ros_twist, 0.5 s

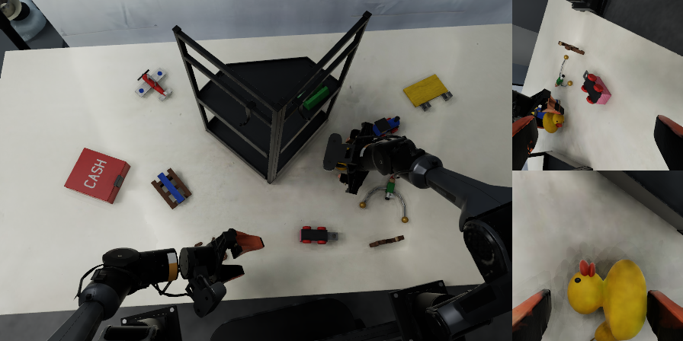R 360 -182 36, 32 12 -94, 91 -32 27, 82. L 136 78 127, 5 -86 -50, -42 44 -79, 98. Camera 73 59 874, 31 -2 -95, -8 -100 -1

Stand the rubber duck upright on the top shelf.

right_twist: {linear: {x: 0.007, y: 0.002, z: -0.018}, angular: {x: 0.00, y: 0.00, z: 0.00}}
right_gripper: {position: 0.083}
left_twist: {linear: {x: 0.000, y: 0.000, z: 0.000}, angular: {x: 0.00, y: 0.00, z: 0.00}}
left_gripper: {position: 0.098}
